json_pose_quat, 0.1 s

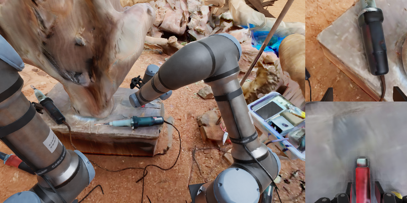R 650 -67 22, 13 20 -97, 85 -53 0, 38. L 468 480 161, 41 -4 -91, 49 -83 26, 88. Camera -113 1 886, 66 -13 -74, -13 -99 6
{"right": {"position": [0.650, -0.067, 0.022], "rotation": [0.059, -0.868, -0.482, -0.105], "gripper": 0.038}, "left": {"position": [0.468, 0.480, 0.161], "rotation": [0.078, 0.937, 0.277, 0.197], "gripper": 0.088}}

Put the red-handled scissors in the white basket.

{"right": {"position": [0.648, -0.071, 0.038], "rotation": [0.059, -0.868, -0.482, -0.106]}}
